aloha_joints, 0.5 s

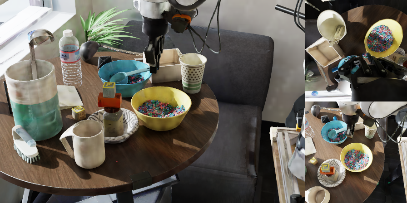R joints 11 -8 -12 -120 -2 112 9, 517 -12 124, 1 2 -100, 15 99 2, 25. Camera 361 1142 730, 12 -84 -53, -99 -14 0
[0.192, -0.148, -0.207, -2.087, -0.027, 1.958, 0.162, 0.28]

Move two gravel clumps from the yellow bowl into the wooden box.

[0.141, -0.046, -0.288, -1.936, -0.024, 1.894, -0.196, 0.00]
